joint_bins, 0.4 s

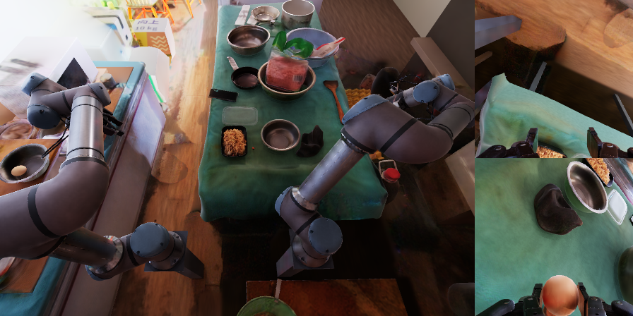R joints 36 -58 73 -81 -59 -11, 573 -632 545, 22 58 -79, 69 48 54, 42. L joints 112 -90 99 -93 -119 89, 431 479 658, 11 -49 -87, 92 39 -10, 59. Camera -194 -15 1405, 53 1 -85, -1 -100 -2

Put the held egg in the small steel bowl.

145 105 157 153 142 82 74 88 124 152 86 99 102 174
